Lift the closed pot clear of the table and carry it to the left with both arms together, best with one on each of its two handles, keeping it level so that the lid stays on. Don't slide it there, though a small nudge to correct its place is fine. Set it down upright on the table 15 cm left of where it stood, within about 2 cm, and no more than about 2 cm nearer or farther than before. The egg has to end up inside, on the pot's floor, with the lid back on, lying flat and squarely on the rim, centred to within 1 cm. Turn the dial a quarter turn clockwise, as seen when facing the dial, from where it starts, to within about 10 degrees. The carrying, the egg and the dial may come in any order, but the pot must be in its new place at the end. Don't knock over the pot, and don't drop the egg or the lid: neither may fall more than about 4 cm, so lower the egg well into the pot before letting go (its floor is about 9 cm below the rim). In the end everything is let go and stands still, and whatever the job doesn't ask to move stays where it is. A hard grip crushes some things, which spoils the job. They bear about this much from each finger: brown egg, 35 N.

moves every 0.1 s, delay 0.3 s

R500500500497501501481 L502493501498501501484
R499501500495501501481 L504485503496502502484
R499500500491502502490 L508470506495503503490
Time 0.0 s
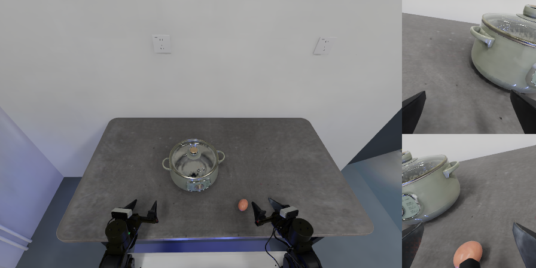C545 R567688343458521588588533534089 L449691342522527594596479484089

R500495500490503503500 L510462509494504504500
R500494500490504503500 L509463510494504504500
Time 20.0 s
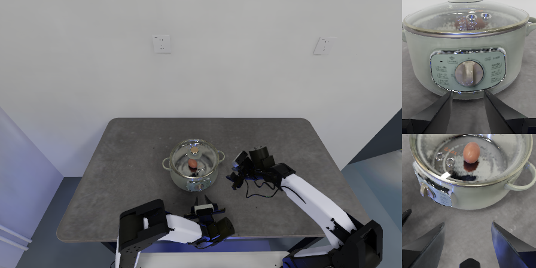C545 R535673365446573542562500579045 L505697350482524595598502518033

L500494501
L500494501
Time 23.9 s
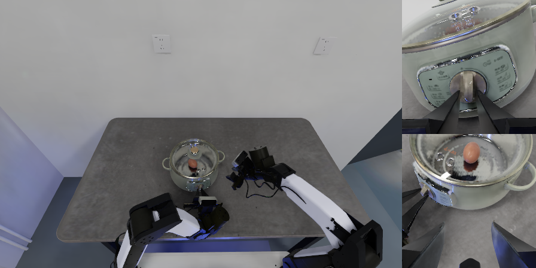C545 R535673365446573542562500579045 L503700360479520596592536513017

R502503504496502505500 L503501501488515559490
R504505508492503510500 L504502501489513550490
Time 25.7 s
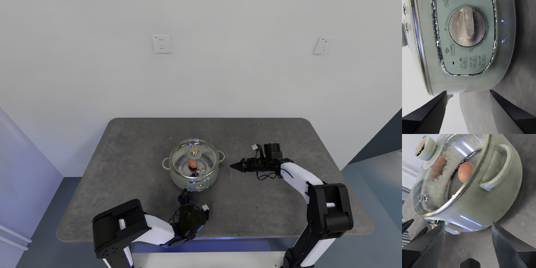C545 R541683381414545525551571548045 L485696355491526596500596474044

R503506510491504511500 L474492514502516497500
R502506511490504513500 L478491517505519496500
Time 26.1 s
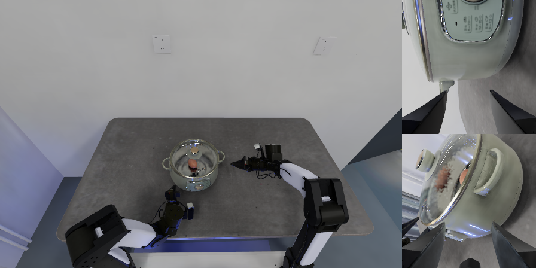C545 R542684384410537525544580540045 L474695359502528596498596472044

R502504510491503511500 L495489514508519496500
R501505513490504514500 L489491519509520496500
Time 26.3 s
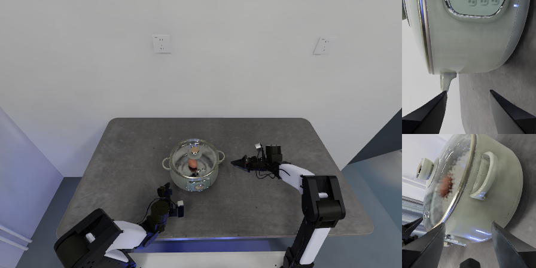C545 R542686386408531525538586533045 L467695362511526596498597474044

R502510515487505516500 L488490522511523495500
R502507514488504515500 L494486519512523495500
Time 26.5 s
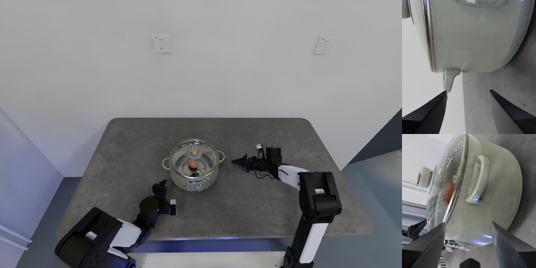C545 R542687388407527525534590528045 L465694365519524595497597476044

R502502510492503511500 L499488512510518497500
R501502508493503509500 L499491509508514498500
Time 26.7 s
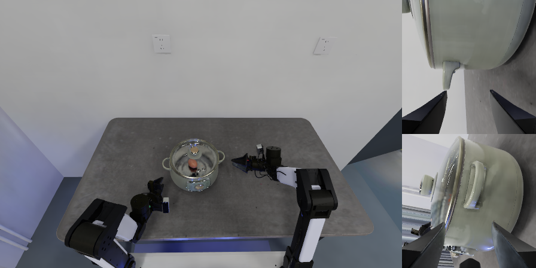C545 R542689391406520526525595520045 L460695370531520593497598480044

R501503508494503509500 L498494508507512498500
R501504507494503508500 L497494507506511498500
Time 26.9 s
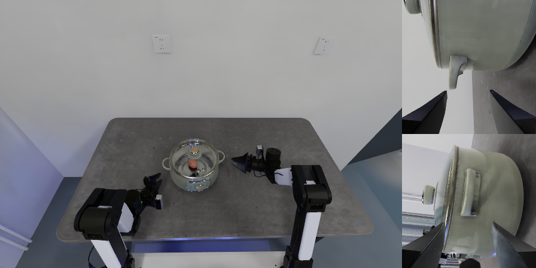C545 R543690393405513527517598512045 L458694374542513590498599486044

R501502506495502506500 L499494505505509499500
R501502506496502505500 L499496504504508499500
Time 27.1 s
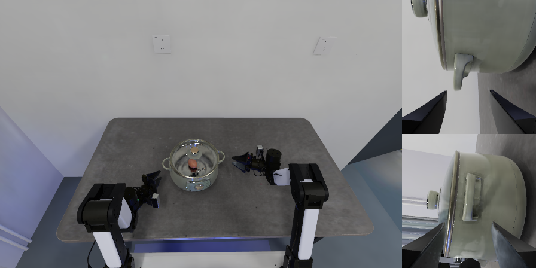C545 R543690395405509529512599508045 L457693376548509587499600490044

R501503505497502503500 L500498502502506499500
R501503505497502503500 L500497502502506498500
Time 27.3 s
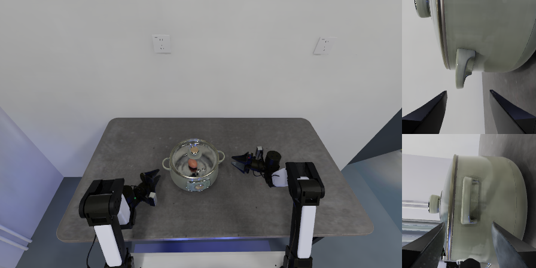C545 R543691396405506529508600505045 L456692378553506585499600494044

R501502505497502504500 L499497502502506498500
R501504505496502504500 L498498503502506498500
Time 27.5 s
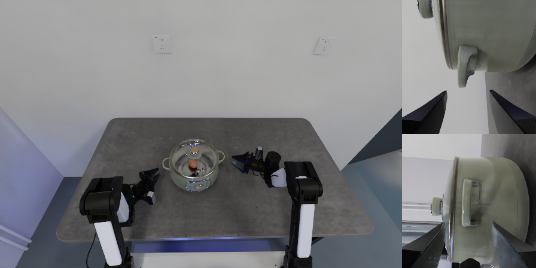C545 R543691396405504529505600502045 L455692379556504583499600496044

R501502504497502503500 L500498501502505499500
R501501504 L502498499501504499500
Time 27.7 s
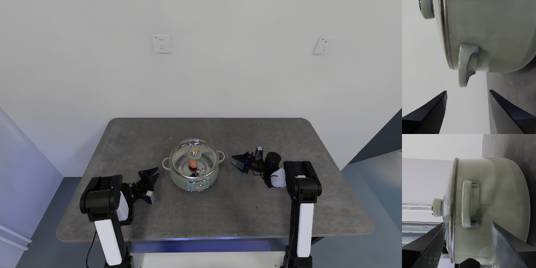C545 R543691397405503530503600501045 L455692380558503581500600497044

R501501503 L502498497
R501502503 L501499497
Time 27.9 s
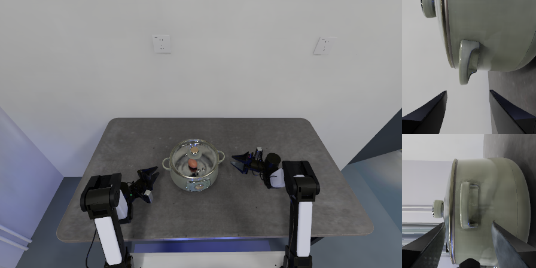C545 R543692397405501530501600499045 L454692381560501580500600499044

R501502502 L501499498
R501502502 L502499498
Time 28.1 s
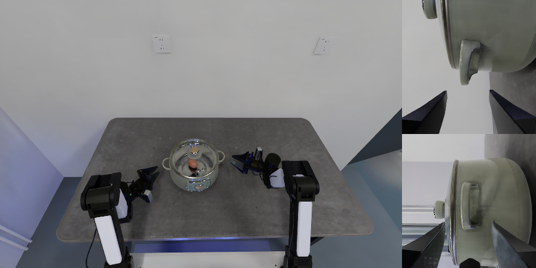C545 R543692397405501530500600498045 L454691382561500579500600499044

R501502502 L502499498
R501502502 L502500498
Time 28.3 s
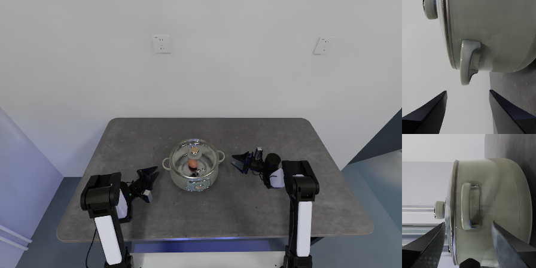C545 R543692398405501530500600498045 L454691381561500579501600499044

R501502502 L502500498
R501502502 L502499498
R500502501 L502499498
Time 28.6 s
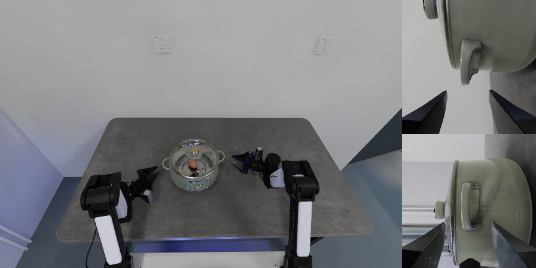C545 R543691398405501530500600498045 L454691381561500579501600499044

L502499498
L502499498
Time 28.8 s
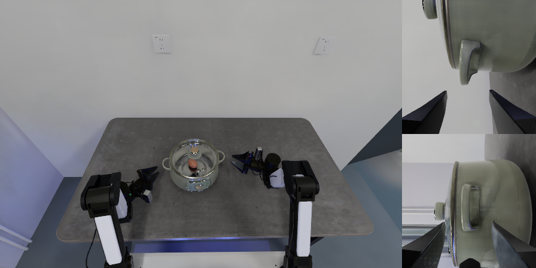C545 R543692398405501531500600498045 L454691382561500579501600499044

L502499497
R494500503 L506498502500501500500
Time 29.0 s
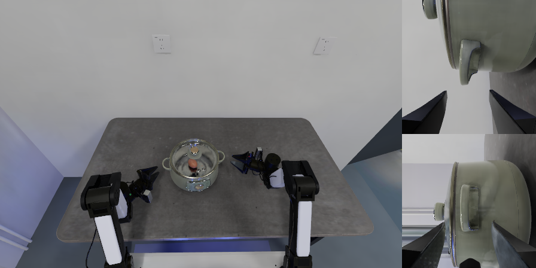C545 R543692398405501531500600498045 L454691381561500579501600499044

R487499505500501500500 L510498508500500500500
R476497509 L516498516500499500500
R470497512500502500500 L519499522
R475499511 L516501519
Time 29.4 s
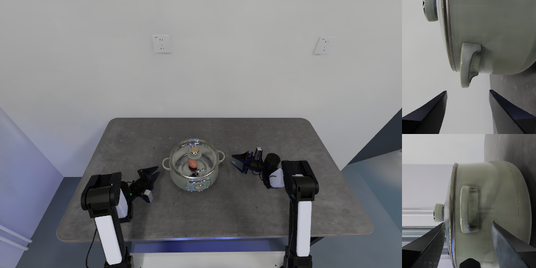C545 R542692399405501532500600498045 L456691382562500578501600499044

R482501508 L510502514
R492501505500500499460 L504502507499499500460
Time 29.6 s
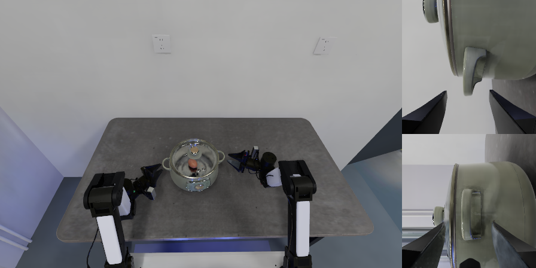C545 R537691400405500532500600498045 L459690386562499578501600500044

R496501502500500499460 L502501502499499500460
R499501500500500499469 L500501500500499501470
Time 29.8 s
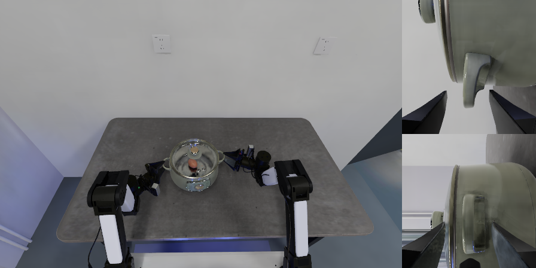C545 R532691402406500533500600498045 L462690389562500579501600500044

R500501500500500500489 L500501499500500501489
R499502500499500500489 L500501499500500500489
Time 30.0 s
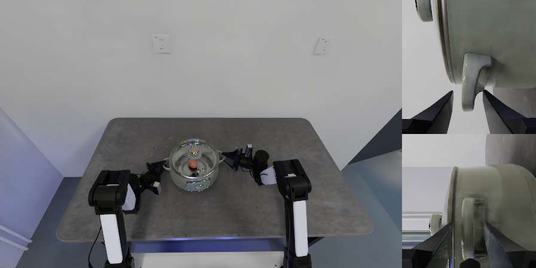C545 R531691403406501533500600498021 L462690390561500579501600499021

R500501500499500500489 L500501499500500500489
R499494501502500500490 L500493500503500501490
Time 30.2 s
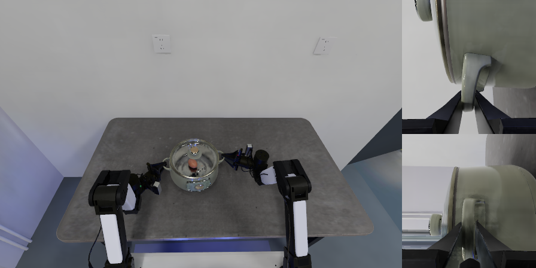C545 R531691403406501533500600499012 L463690390561500579501600499012

R499487502505500501490 L500485501507500501490
R499472502508500501490 L500469502510500501490
R499457502512500502490 L500453502515500501490
R497443502512500502490 L498438502515500501490
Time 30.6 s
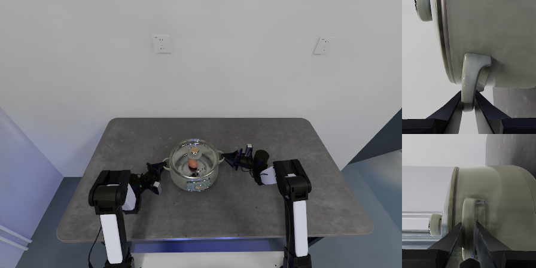C545 R531691403406501533500600499012 L463690390561500579501600499012

R495429501513500502490 L496425501517500501490
R481433501514500502490 L482433501517500501490
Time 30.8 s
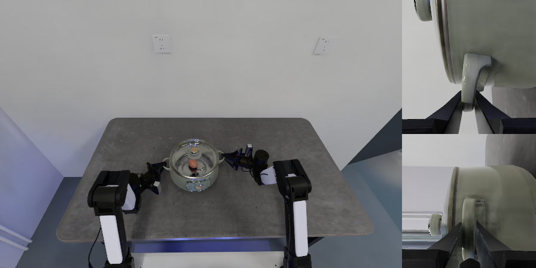C545 R531691403406501533501600498012 L463690390561502579501600497012

R469447500513500503490 L469449501516500502490
R470462500511500503490 L470464500513500502490
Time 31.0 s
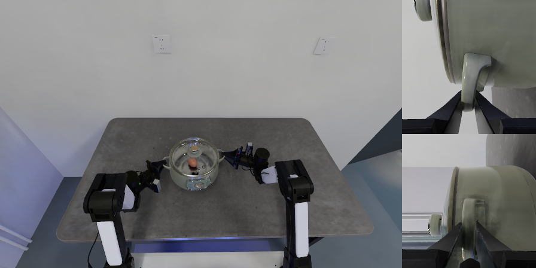C545 R530686403406501533501600497011 L462685390561503579501600496012

R469466500510500503490 L470471500512500503490
R468462501512500504490 L468469501514501504490
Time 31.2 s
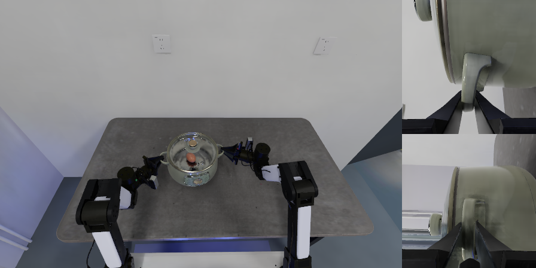C545 R527678403406500533500600501011 L459678390561500579501600500012

R469461501514500505490 L470469501515501505490
R468462500513500505490 L469472500513501505490
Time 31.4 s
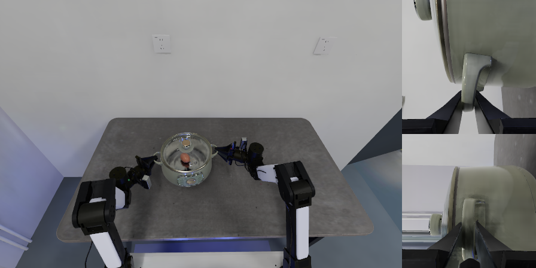C545 R521678402406501533501600499011 L452678390560501580502600497012

R467461501513501506490 L467474500513501505490
R469460500513500506490 L470474500513501505490
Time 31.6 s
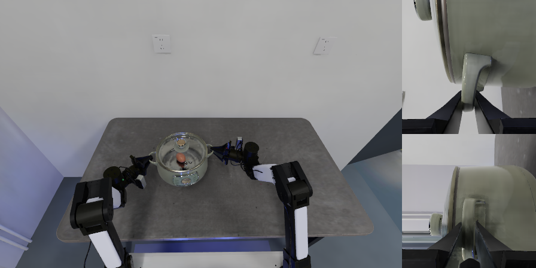C545 R514678402406501533501600499011 L446678390560501580502600497012

R468461500514500506490 L469478500512501506490
R468462502513500507490 L468481501511501506490
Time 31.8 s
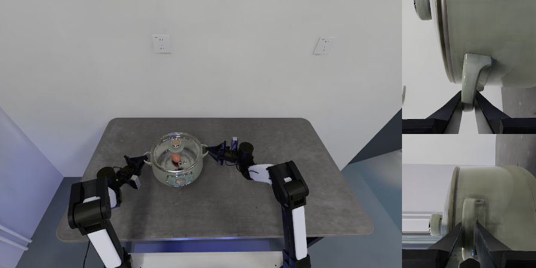C545 R508678402406501533501600499011 L440678390560501580502600497012

R473463501513500507490 L473481500511501506490
R484474500514500507490 L484493500511501506490
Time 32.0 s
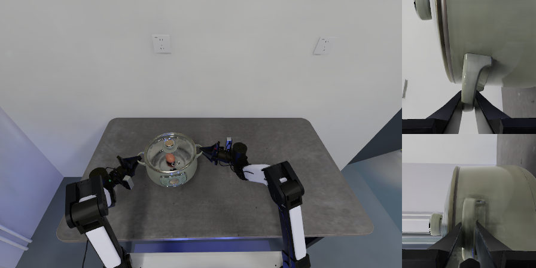C545 R502678401406501533501600499011 L434678389560501580502600498012

R494485503514501507490 L493505502511501506490
R497488503513500507490 L497508501511501506490
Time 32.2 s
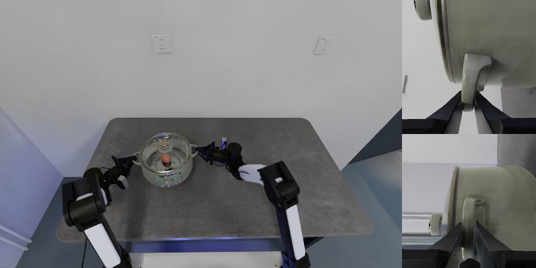C545 R496679401406501533501600499011 L428679389560501580502600497012

R498483501513500507490 L498502501511501506490
R499478501513500506490 L499493500511501506490
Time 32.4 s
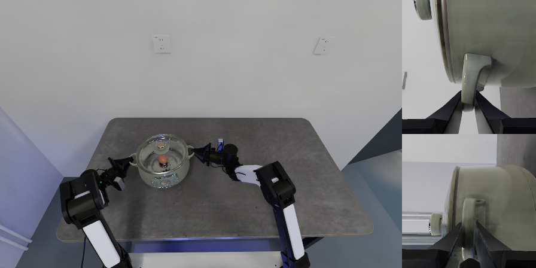C545 R493682401406501533501600499011 L425682389560500580502600498012

R500479501511500505490 L500490500510501506490
R500487500506500503490 L500492500507501504490
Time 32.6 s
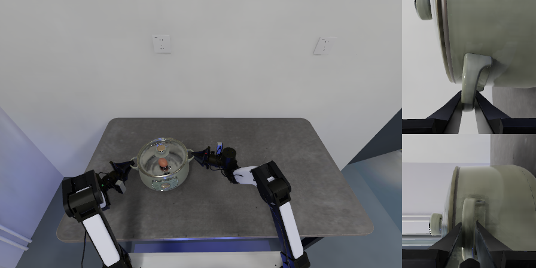C545 R493688401406502533502600498011 L425689389560501580503600496012

R500499500502500501490 L500497499503501502490
R500506499500500501490 L500503499502501501490
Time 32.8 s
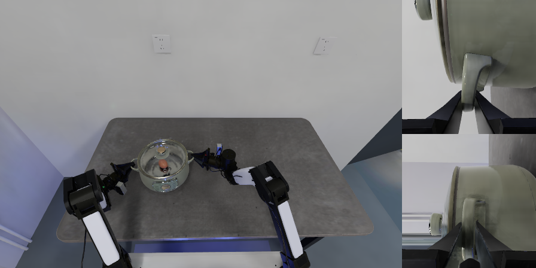C545 R493690401406502533501600499011 L425690389560501580503600497012

R500513499498500500490 L500509499500500501490
R499511499 L500508499
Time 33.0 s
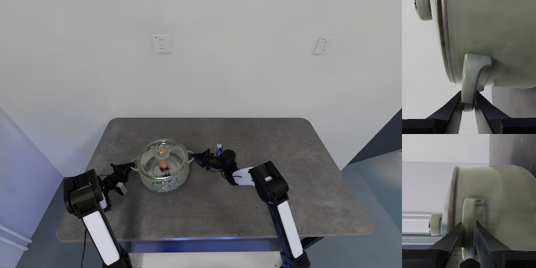C545 R493690401406501533501600500011 L425691389560500580502600499012

R499510499 L500507499
R499510499498500499540 L500507499498499500540
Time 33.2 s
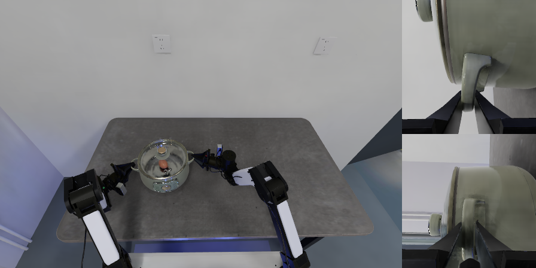C545 R493691401406500533500600500011 L425690389561499579501600500012

R499510499497500499540 L500507499498500499540
R499508499498500499540 L500505500498500499540
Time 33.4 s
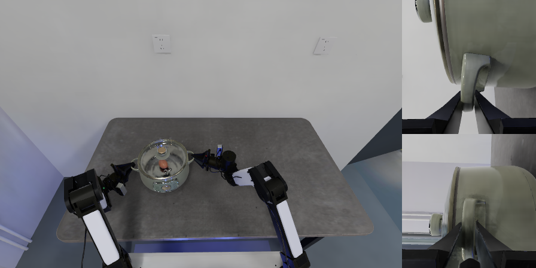C545 R493691401406499533499600500011 L425690389561499579501600501012

R499502499500500499520 L500502500499500500521
R499501499500500499506 L500501500500500500507
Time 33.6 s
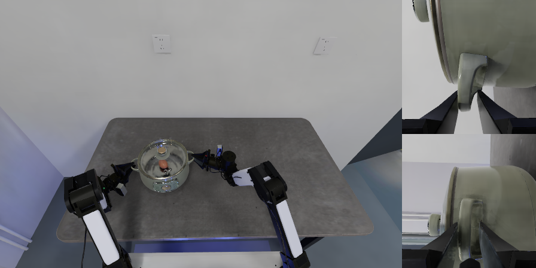C545 R493692401406500533500600499029 L425692389561500579501600500029

hold
hold
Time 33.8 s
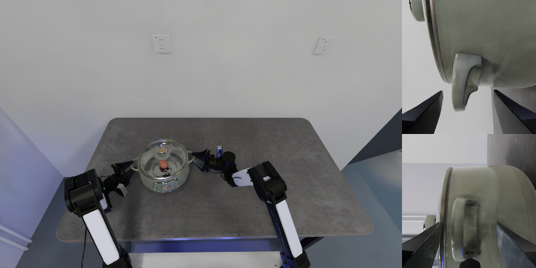C545 R493693401406501533500600498056 L425692389561500579501600499056

hold
hold
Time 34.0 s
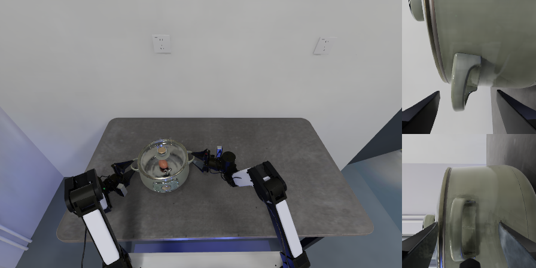C545 R493694401406501533501600498059 L425693389561500579501600499059

R507498496 L495499494
R514497494 L490498488
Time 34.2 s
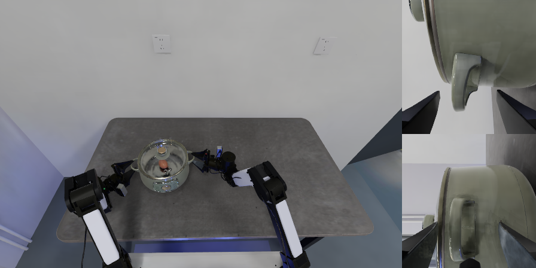C545 R493694401406502533501600498059 L425692389561500579501600500059

R521492493 L486494482
R522488493 L488491481
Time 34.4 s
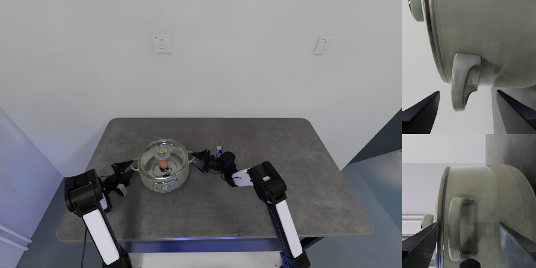C545 R493694401406502533501600497059 L425692389561500580501600500059

R519487493 L490491482
R515490494 L493493485
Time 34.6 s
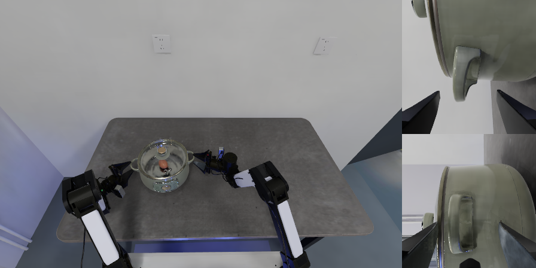C545 R496694400406503534502600497059 L422692386559500581501600500059

R511492494 L494494488
R508494496 L496496492
